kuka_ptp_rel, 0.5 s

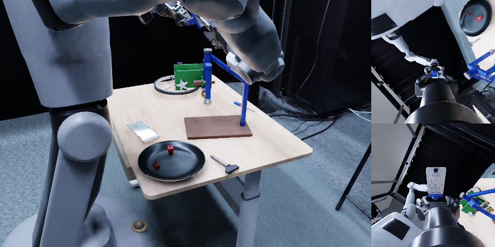R joints 47 33 -106 101 126 -15 -65, 384 -14 418, -9 99 9, 51 13 -85, 77. L joints 99 46 -37 -118 37 -1 -61, 369 22 418, 10 -99 -8, 51 12 -85, 20. Camera -24 -905 628, 33 81 -49, 93 -38 -1

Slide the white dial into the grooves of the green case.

R: PTP_REL {A1 -2.05, A2 0.39, A3 2.59, A4 0.92, A5 0.67, A6 0.57, A7 2.10}
R: GRIP(77.6)
L: GRIP(8.0)
